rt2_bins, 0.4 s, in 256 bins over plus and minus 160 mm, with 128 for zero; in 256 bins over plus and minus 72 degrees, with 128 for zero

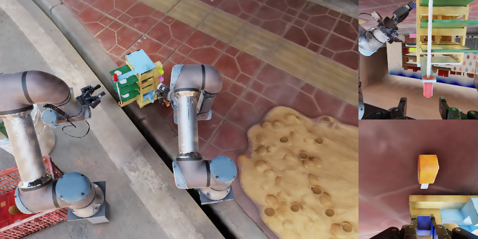R 699 -115 192, 68 33 -65, -44 90 0, 21. L 569 232 427, 43 -87 25, 90 45 0, 52. Camera -335 -2 1546, 51 -13 -85, -14 -99 6

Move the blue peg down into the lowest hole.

0 128 128 128 128 128 128 155 128 128 128 128 128 128 103
